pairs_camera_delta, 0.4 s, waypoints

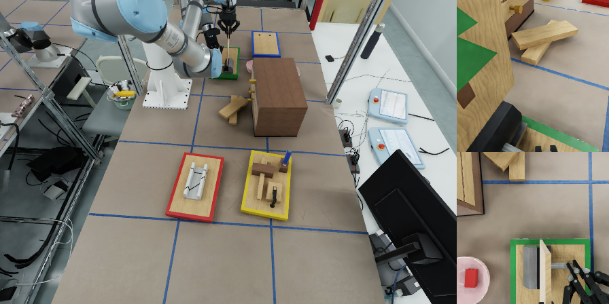R 1 -681 1372, -1 58 82, -100 -6 3, 6. L -75 -585 1513, 25 95 21, -93 29 -21, 12. Camera 1006, 1 -57 -82

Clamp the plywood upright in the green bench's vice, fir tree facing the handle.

R: position x=+0 y=+0 z=+0 rotation rx=+0.0 ry=+0.0 rz=-0.1 grip=-6 | L: position x=-9 y=+0 z=+0 rotation rx=-0.2 ry=+0.0 rz=+0.1 grip=-12
